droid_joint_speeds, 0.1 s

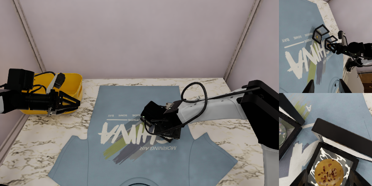R joints 54 115 74 -36 32 64, 312 -130 35, 54 -16 -83, -26 -97 2, 57. L joints -5 77 49 -18 60 -17, 305 233 201, 29 -88 -38, -39 -47 79, 36. Camera -156 3 642, 77 -1 -64, -1 -100 1

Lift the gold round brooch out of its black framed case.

[0.00, 0.02, -0.01, 0.03, 0.00, 0.00, 0.41, 0.00, 0.00, 0.00, 0.00, 0.00, 0.00, 0.62]
